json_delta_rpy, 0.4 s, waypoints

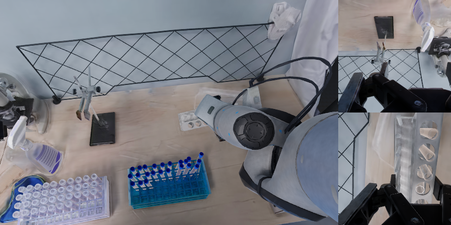R 500 -155 121, 59 -7 -80, -80 -12 -59, 55. L 351 357 402, 50 0 -86, 0 100 0, 88. Camera 135 48 735, 54 -7 -84, -13 -99 0

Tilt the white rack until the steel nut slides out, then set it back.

{"right": {"position": {"x": -5.2, "y": -2.9, "z": 6.7}, "rotation": {"roll": 17.6, "pitch": 1.8, "yaw": 1.4}, "grip": 0.18}}
